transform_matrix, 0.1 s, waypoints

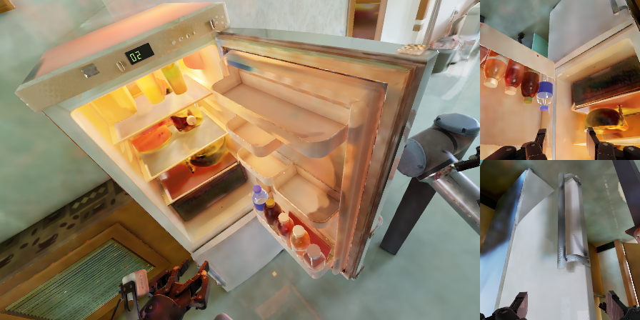R -55 -80 344, 73 47 -50, -55 84 0, 88. L 314 413 306, 46 -73 -51, 85 53 0, 48. Camera 12 381 808, 62 -39 -68, -69 -67 -25
right matrix: -0.419 -0.547 0.725 -0.055 -0.276 0.837 0.472 -0.080 -0.865 -0.002 -0.501 0.344; gripper: 0.088
left matrix: -0.268 0.848 0.457 0.314 0.432 0.530 -0.730 0.413 -0.861 0.002 -0.508 0.306; gripper: 0.048

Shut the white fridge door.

right matrix: -0.417 -0.546 0.727 -0.055 -0.274 0.838 0.472 -0.080 -0.866 -0.003 -0.499 0.344; gripper: 0.087
left matrix: -0.364 0.696 0.618 0.248 0.348 0.718 -0.603 0.467 -0.864 -0.004 -0.504 0.311
